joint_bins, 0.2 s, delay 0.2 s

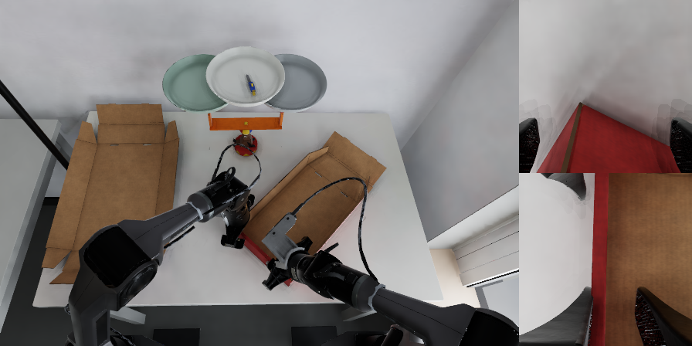R joints 49 84 -35 -3 20 6, 197 -65 53, 29 33 -90, 73 -68 -1, 32. L joints -43 112 -80 -3 56 -118, 290 22 28, -1 -9 -100, 98 -20 0, 94. Camera -3 1 850, 48 -3 -87, 1 -100 3

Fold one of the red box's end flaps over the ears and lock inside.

131 130 128 125 126 134 51 128 128 128 128 128 128 255
